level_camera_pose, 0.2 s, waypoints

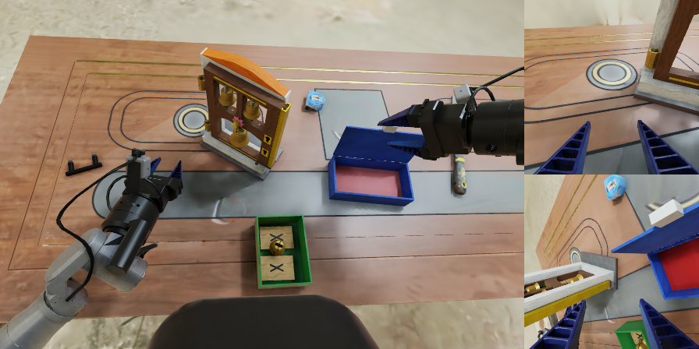R 312 483 342, -53 71 47, 62 70 -35, 58. L -176 652 339, 19 32 93, 98 -7 -18, 52. Camera 723, 8 90 43, 100 -9 0
R578621335447571547562570465058 L456663335519532593598493482052

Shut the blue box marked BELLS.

R580622337453576545571563468058 L447664334511537592599493491063
